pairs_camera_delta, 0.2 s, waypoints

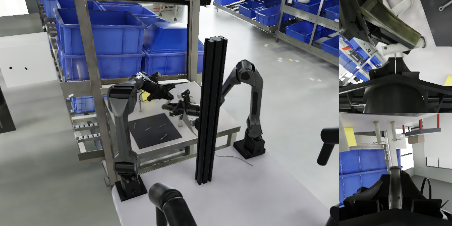R -15 -34 1390, -87 -14 46, -48 38 -79, 13. L 3 -78 1416, 63 30 72, -77 37 52, 1. Camera 870, 0 -83 -56

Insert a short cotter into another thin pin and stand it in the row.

R: position x=-1 y=-2 z=-2 rotation rx=+0.5 ry=-0.6 rz=+0.6 grip=-6 | L: position x=+5 y=-17 z=-9 rotation rx=+2.6 ry=+0.6 rz=-1.0 grip=-1
